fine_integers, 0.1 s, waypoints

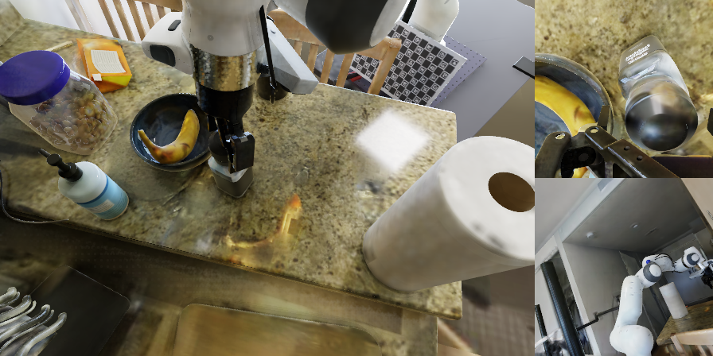R 751 27 133, 14 -4 -99, 26 97 -1, 87. Camera 871 272 545, -30 -34 -89, -75 66 0
75104,2735,13269,3937,29749,-397,8707

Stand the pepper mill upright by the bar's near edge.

74674,2798,13574,3925,29873,-267,4760
